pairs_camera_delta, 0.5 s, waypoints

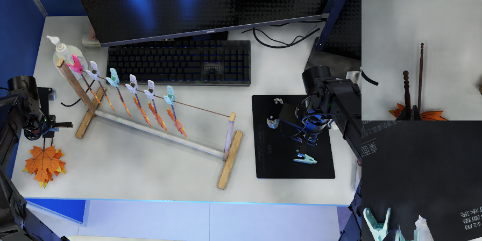R 316 35 967, 1 37 93, 37 -87 34, 16. L -372 29 1017, -13 22 97, 99 3 12, 2. Camera 987, -6 -38 -92

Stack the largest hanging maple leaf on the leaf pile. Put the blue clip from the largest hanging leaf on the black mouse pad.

R: position x=+10 y=+12 z=+19 rotation rx=-1.5 ry=+1.9 rz=-1.3 grip=-16 | L: position x=-7 y=+1 z=+28 rotation rx=-5.1 ry=-2.2 rz=-1.3 grip=-2
